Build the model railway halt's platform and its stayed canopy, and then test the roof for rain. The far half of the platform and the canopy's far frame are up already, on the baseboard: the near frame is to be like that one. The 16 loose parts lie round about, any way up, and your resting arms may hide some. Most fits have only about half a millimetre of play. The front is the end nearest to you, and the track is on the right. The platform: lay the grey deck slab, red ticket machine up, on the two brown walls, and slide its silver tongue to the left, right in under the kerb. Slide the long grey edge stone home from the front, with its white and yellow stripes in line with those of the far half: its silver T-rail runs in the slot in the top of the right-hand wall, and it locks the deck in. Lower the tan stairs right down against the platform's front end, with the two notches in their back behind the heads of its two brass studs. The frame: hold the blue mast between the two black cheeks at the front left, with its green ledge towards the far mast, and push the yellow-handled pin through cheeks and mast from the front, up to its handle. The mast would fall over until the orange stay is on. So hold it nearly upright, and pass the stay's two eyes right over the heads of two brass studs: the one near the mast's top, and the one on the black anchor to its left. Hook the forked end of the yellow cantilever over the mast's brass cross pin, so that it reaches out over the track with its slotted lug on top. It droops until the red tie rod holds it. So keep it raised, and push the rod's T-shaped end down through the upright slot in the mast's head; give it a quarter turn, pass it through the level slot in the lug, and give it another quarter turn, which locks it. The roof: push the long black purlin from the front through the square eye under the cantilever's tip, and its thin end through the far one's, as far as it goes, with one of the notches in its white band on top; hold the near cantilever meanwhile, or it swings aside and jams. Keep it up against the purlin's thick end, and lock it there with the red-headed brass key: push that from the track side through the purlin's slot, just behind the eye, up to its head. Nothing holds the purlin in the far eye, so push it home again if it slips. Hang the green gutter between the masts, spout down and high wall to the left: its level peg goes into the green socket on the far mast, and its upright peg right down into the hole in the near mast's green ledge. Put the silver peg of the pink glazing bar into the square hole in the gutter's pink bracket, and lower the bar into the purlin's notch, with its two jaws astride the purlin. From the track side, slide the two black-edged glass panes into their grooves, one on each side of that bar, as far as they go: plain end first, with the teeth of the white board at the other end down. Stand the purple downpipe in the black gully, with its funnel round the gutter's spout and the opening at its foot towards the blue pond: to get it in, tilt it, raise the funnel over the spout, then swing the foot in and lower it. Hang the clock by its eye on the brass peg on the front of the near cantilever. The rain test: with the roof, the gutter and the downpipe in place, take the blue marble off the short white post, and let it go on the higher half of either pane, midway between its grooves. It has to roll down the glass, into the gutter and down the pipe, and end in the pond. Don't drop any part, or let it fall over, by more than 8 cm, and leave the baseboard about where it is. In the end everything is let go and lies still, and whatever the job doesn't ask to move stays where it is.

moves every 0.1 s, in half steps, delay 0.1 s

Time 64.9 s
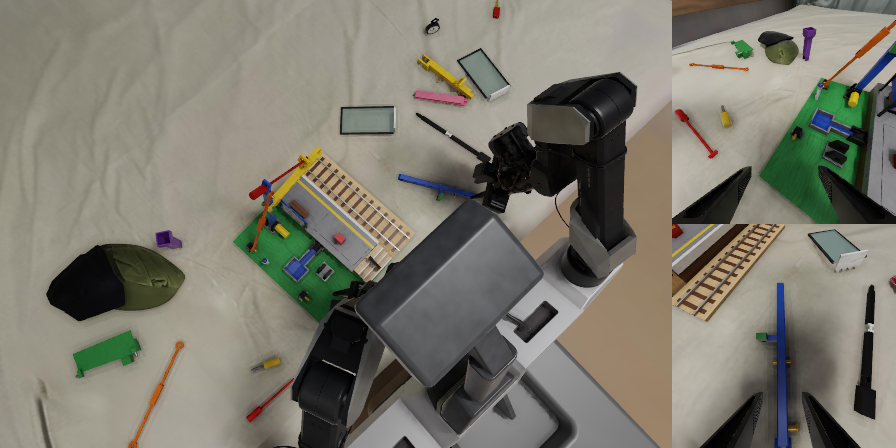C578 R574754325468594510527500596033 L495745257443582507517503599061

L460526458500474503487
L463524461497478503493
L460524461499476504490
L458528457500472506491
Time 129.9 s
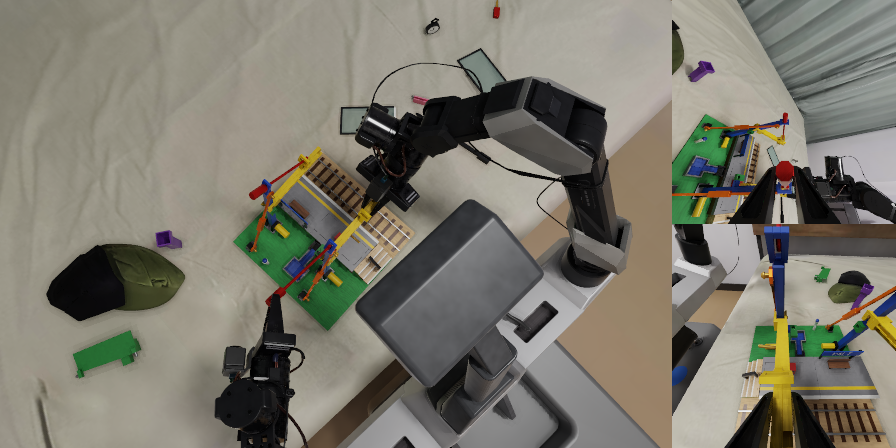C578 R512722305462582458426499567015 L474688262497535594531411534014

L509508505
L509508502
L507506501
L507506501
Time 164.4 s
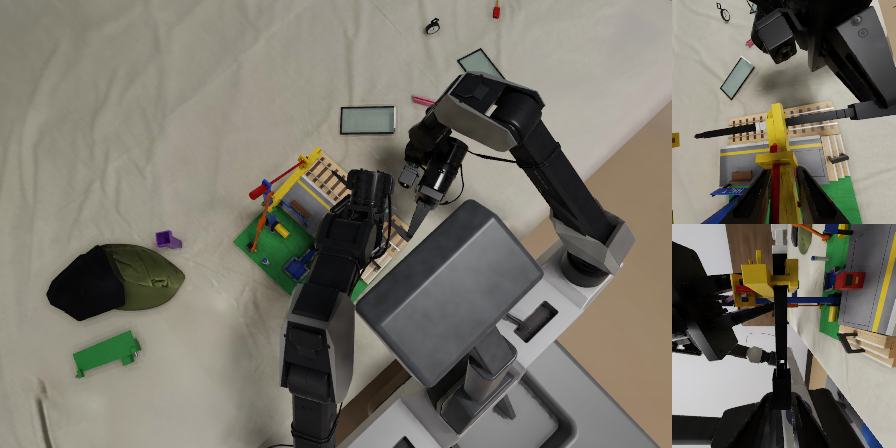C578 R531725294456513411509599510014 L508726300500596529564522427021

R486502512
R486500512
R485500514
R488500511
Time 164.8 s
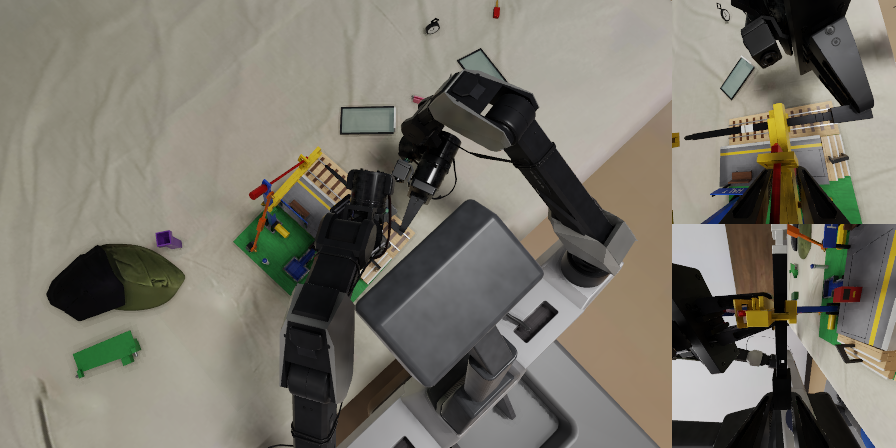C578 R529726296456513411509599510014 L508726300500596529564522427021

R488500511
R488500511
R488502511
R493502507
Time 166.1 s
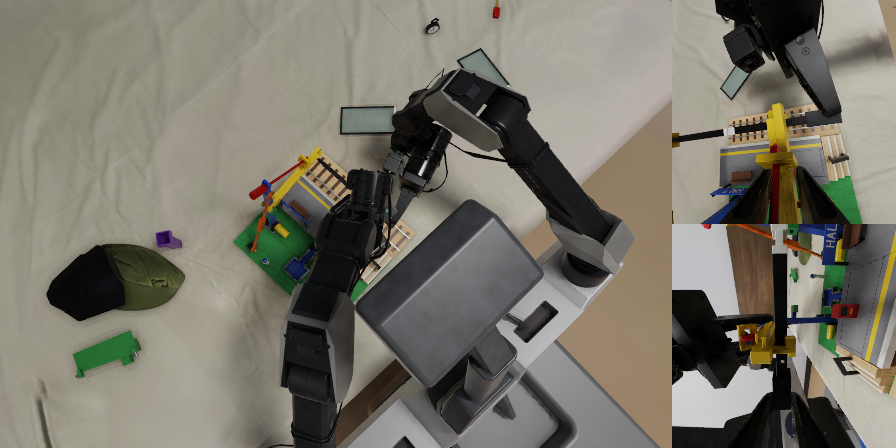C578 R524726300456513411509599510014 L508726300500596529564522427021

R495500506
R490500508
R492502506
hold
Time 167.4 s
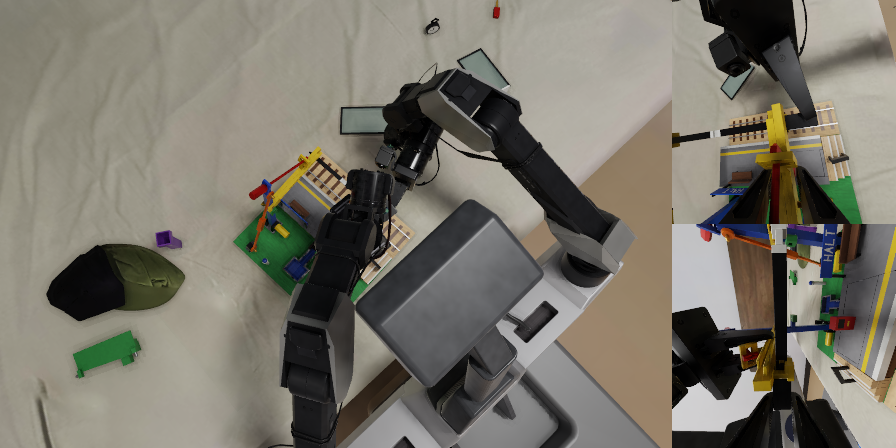C578 R522726303457513411509599510014 L508726300500596529564522427021

R496500502
R497500503
R497500503
R497500503
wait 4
R497500503500502503514
R499500501500502503514
R499500501501500501510
R503502497
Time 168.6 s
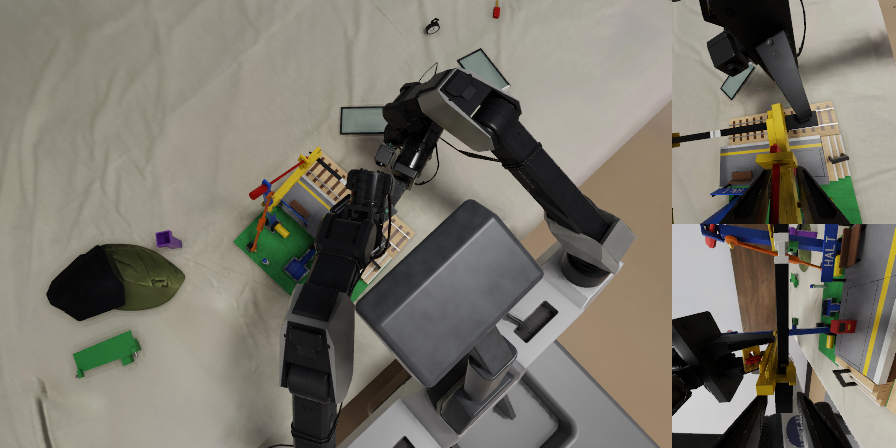C578 R521725303455512411509599509026 L508726300500596529564522427021

hold
hold
R518496522501512501500
R538492545503526503500
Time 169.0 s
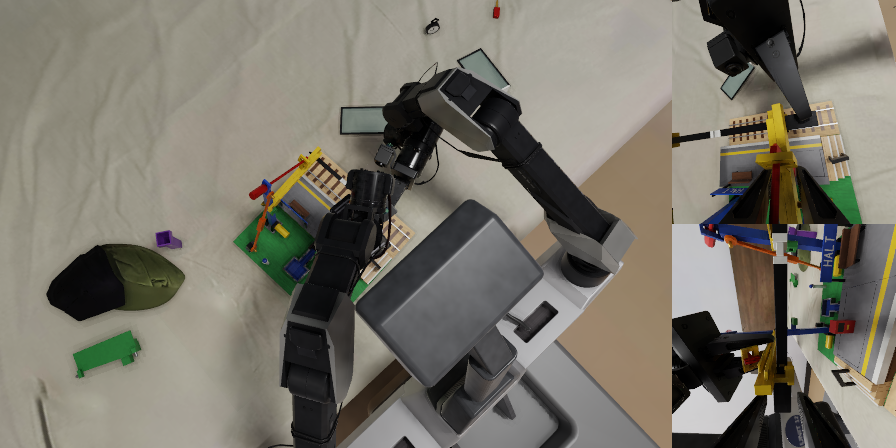C578 R521726304455512412509599510026 L508726300500596529564522427021

R530492541503522503500
R528496547511518497500
R530506554515520492500
R530504554515518492500
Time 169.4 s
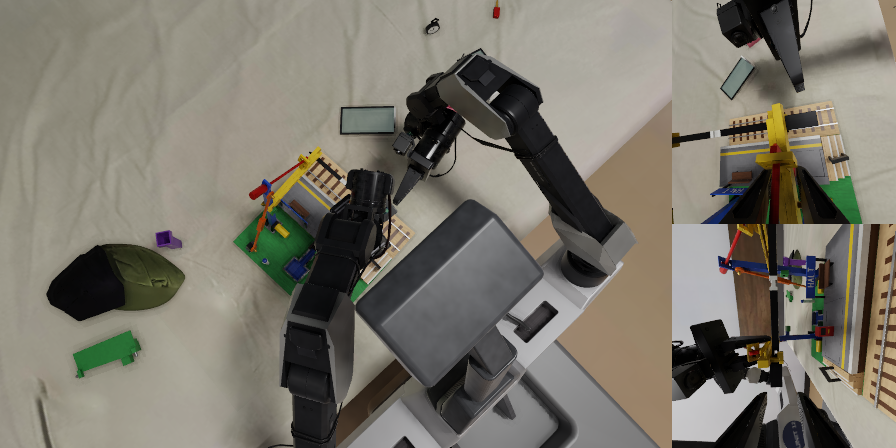C578 R527727312443517419512599512026 L508726300500596529564522427021

R530504556516518491500
R532510561518520486500
R528506552516516491500
R528506555516516491500
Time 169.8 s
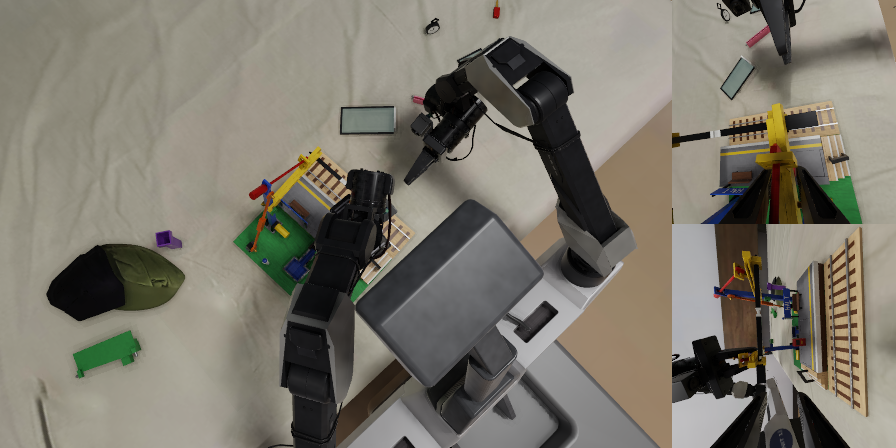C578 R533729323436530429522595520026 L508726300500596529564522427021

R532512561518520486500
R528510552516518491500
R528506552516516491500
R533512559518518486500
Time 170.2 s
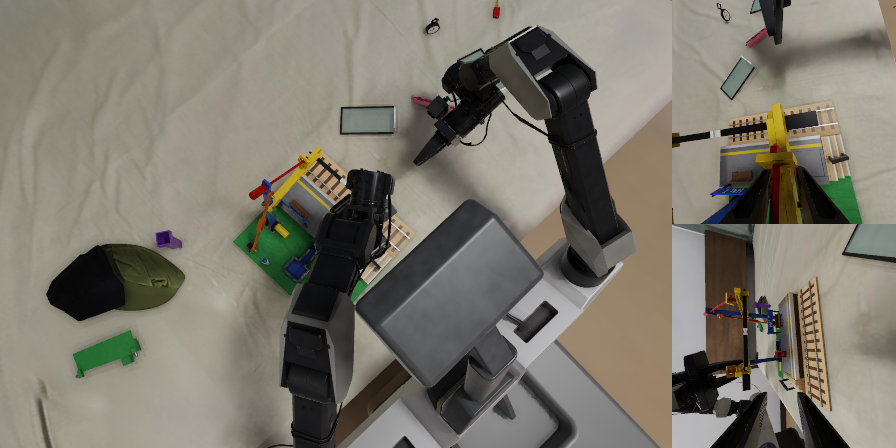C578 R539732333431542441532591527026 L508726300500596529564522427021

R528508552515516489500
R530508554516516491500
R533512559518520486500
R530510551516518488500
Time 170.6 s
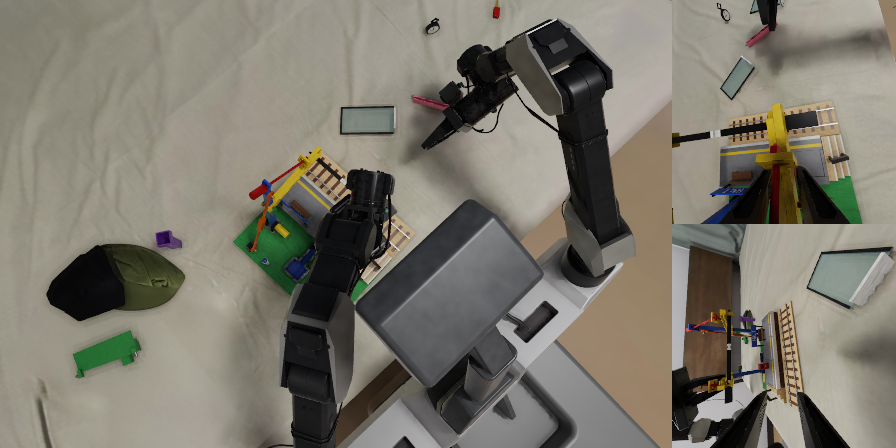C578 R545735345429556456546583532026 L508726300500596529564522427021

R528506552518516489500
R533510559518518486500
R528508552515516489500
R530510551515516489500
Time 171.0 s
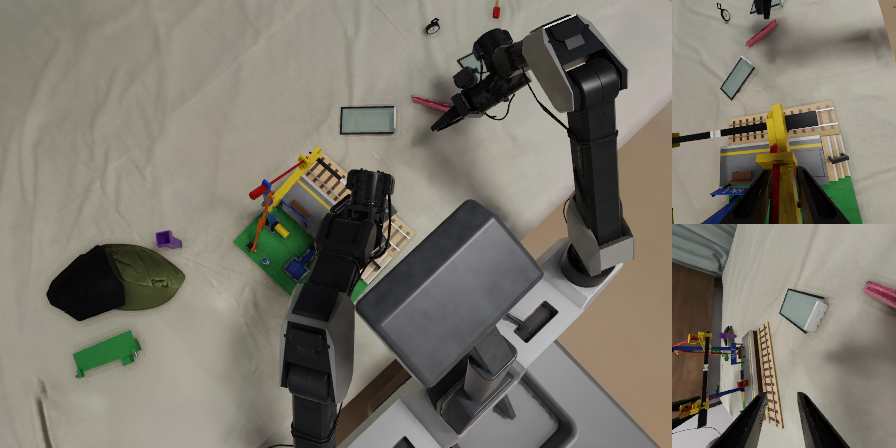C578 R551737356430566471556575535026 L508726300500596529564522427021

R533514559518518486500
R530510551515516489500
R530510551515516489506
R534514558516520485506
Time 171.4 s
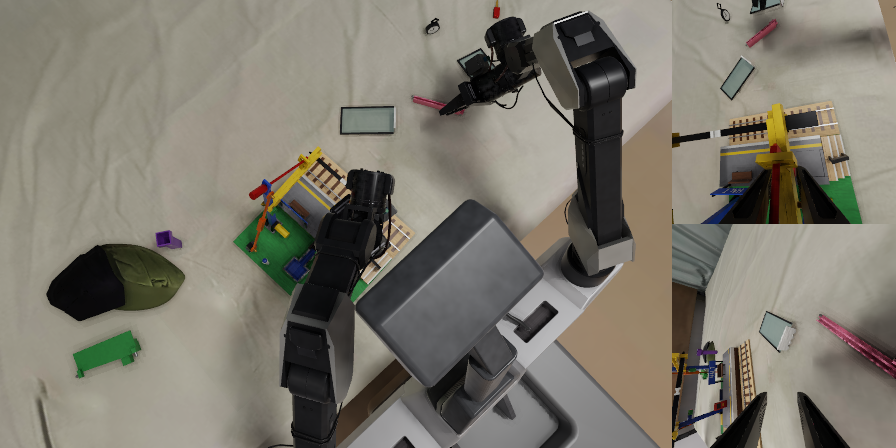C578 R556740366434574486566566536028 L508726300500596529564522427021

R531512549514516488500
R531512549515516489500
R533514559516518488500
R528510549514516488500
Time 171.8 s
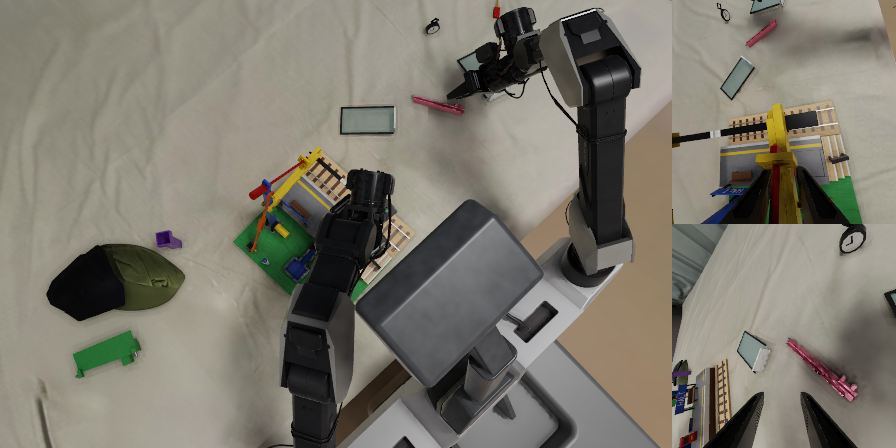C578 R563742378441580503576555534031 L508726300500596529564522427021

R531514549514516488500
R533516559516518488500
R530514551512516489500
R531516549514516488500
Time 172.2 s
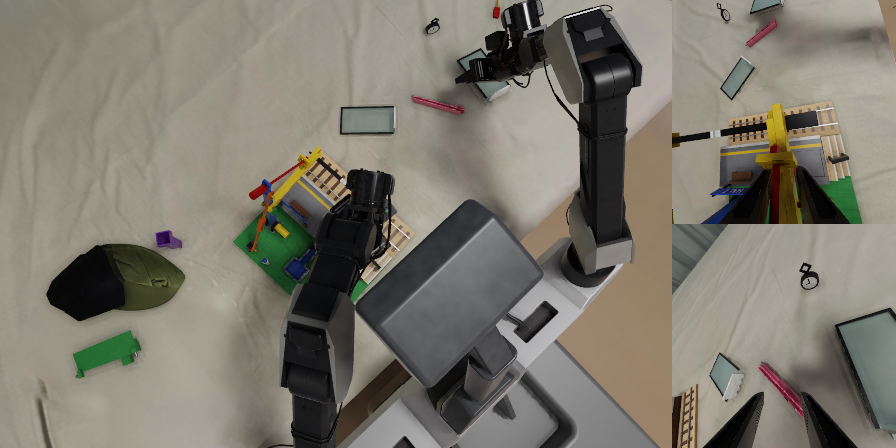C578 R568744387448584516583546531031 L508726300500596529564522427021

R534516558518518486500
R528514549514516488500
R530516551512516489505
R533516559516518488505
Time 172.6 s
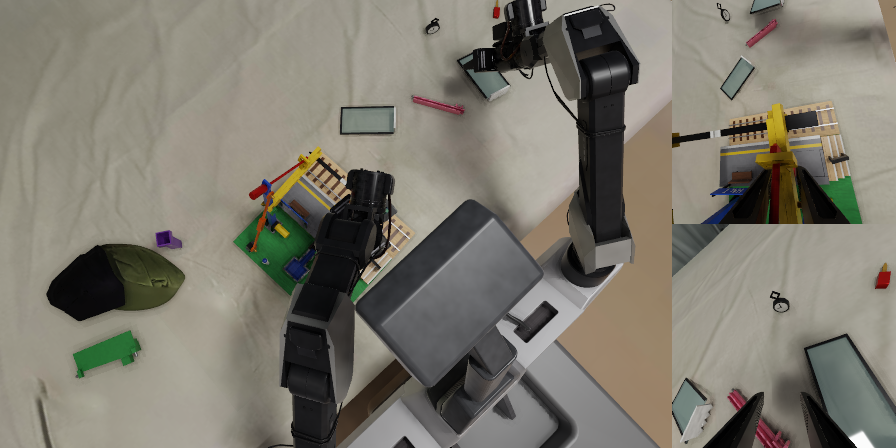C578 R573747397458585531590535525032 L508726300500596529564522427021

R531516549514516488500
R531518547514516488500
R534518558516518488500
R529516548512516489500
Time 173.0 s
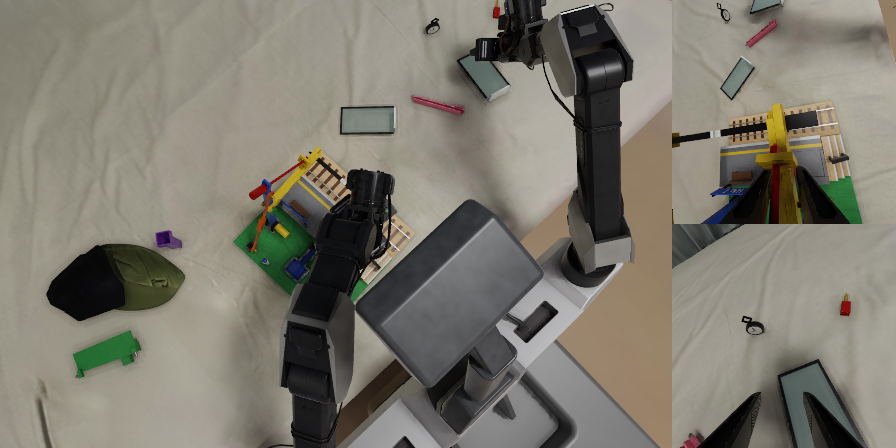C578 R580749410472584547596523516036 L508726300500596529564522427021

R531518549512516489500
R534518558515518486500
R529516548514516488500
R529520545512516489500
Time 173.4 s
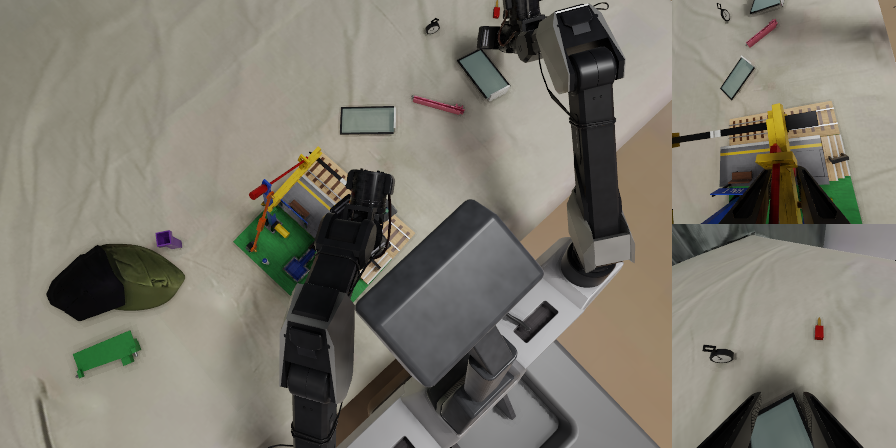C578 R586751419484581556599515508036 L508726300500596529564522427021

R530518551514516488500
R527518548512514489500
R517514526507508495500
R514512521507508495500
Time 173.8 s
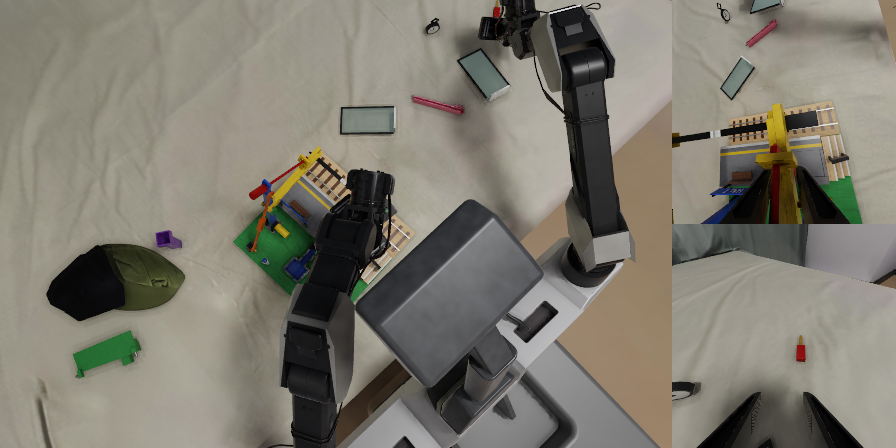C578 R591753428495576564600507499036 L508726300500596529564522427021

R517508523507508493500
R514510523505506494500
R514512518504506496500
R512510514503506497500
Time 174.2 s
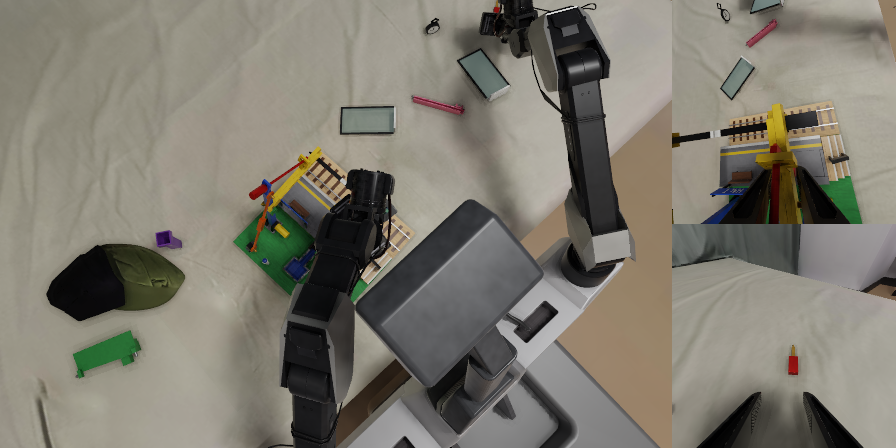C578 R594754433502573569600503494036 L508726300500596529564522427021

R511508512503506497500
R511506512503506497500
R512508511503504497500
R510510509503504497500
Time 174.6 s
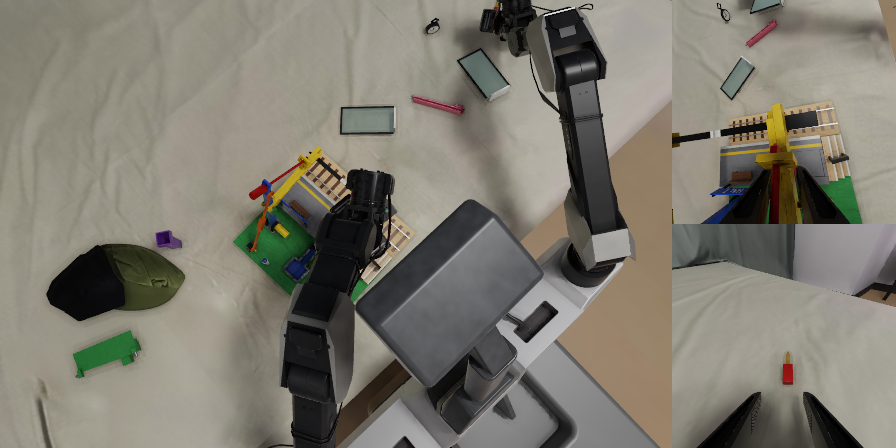C578 R595755435505571570600502491036 L508726300500596529564522427021

R509508505
R503504503
hold
hold
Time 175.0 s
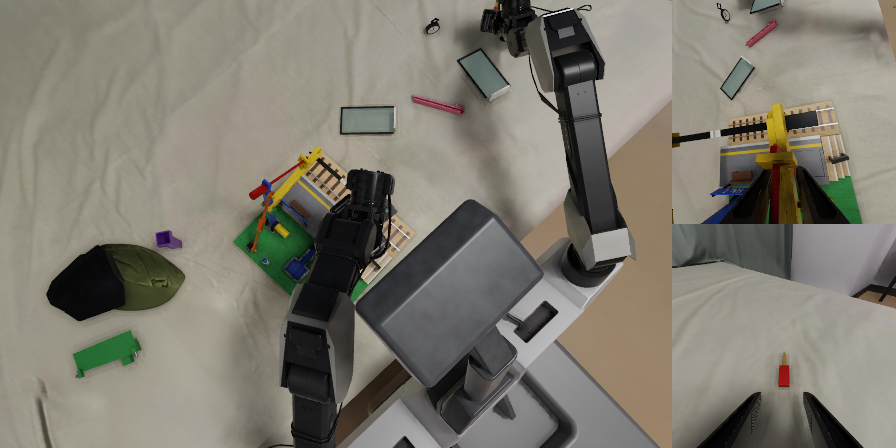C578 R596756436507570571599501490036 L508726300500596529564522427021

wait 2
R501516511497502500500
R501528520496504499500
R504536514494504497500
R505538507493504499500
R506532505493502499500
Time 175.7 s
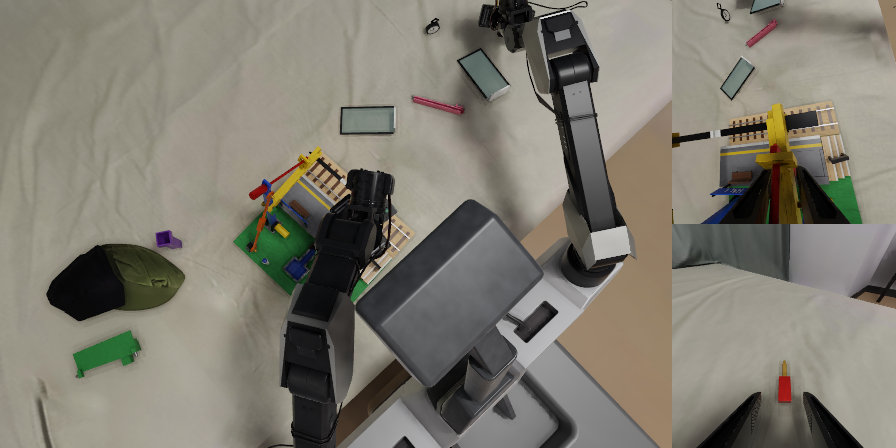C578 R596758441508570571599500488036 L508726300500596529564522427021

R503524505
R503518503
R503518500
R503518503
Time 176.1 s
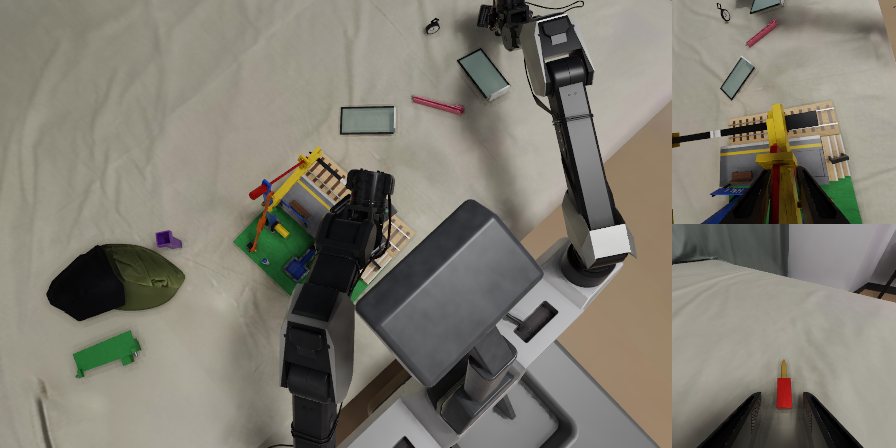C578 R596761443509570571599500487036 L508726300500596529564522427021

R503518503
R504518501
R505514497496500499465
R504510496496500499465
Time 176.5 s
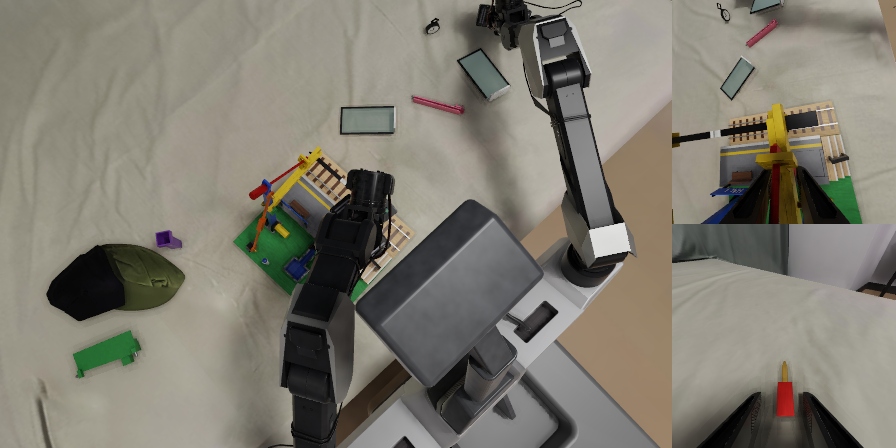C578 R597763444509570571599500487021 L508726300500596529564522427021

R503506494496500499480
R503504494496500499488
R503504494496500499488
R503504494496500499488
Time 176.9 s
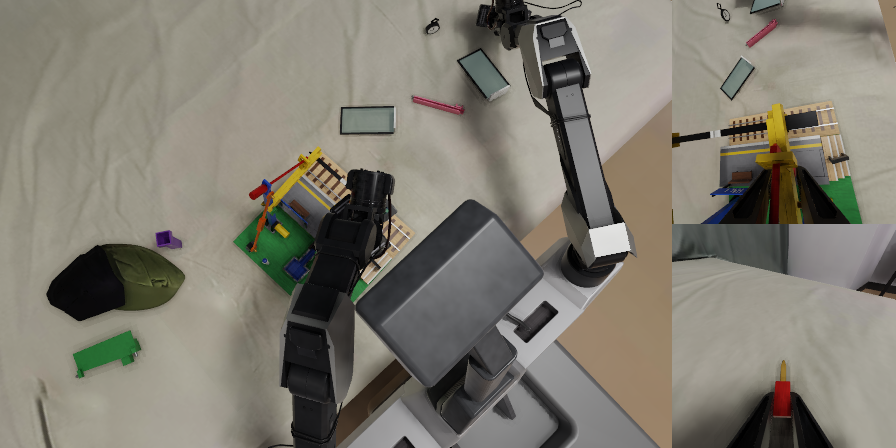C578 R597763444509571570599500487013 L508726300500596529564522427021

R501504496
R501504496
R500504497
hold
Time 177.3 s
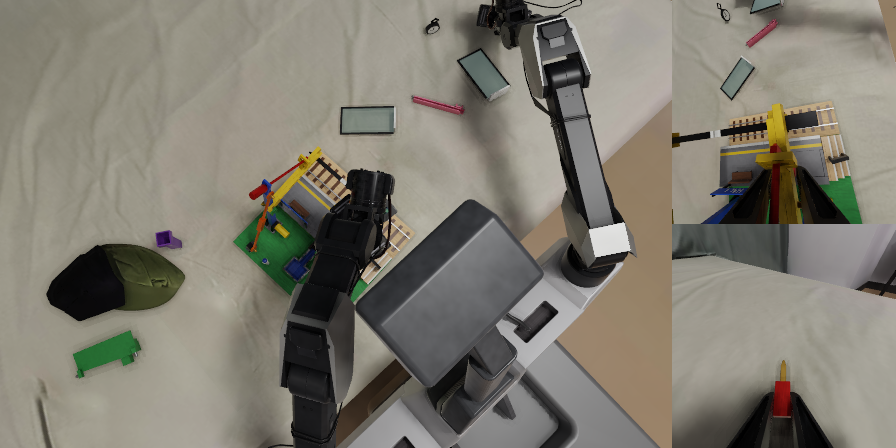C578 R597763444509571570599500487013 L508726300500596529564522427021

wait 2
R495468493500496500490
R492432488500492500490
R477432469503480500490
R463436461508468500490
R470458473507478501490
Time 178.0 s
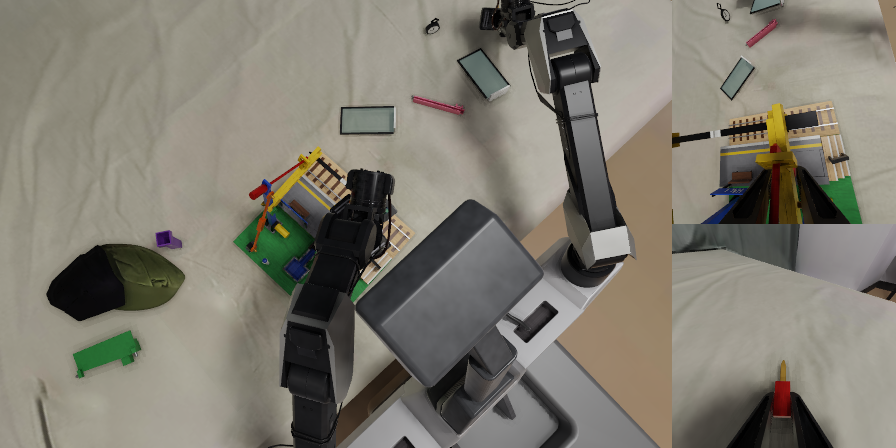C578 R594757436501573568600498501013 L508726300500596529564522427021

R469464472506478503490
R460466461507466501490
R457466446506462500490
R455456449507462501490
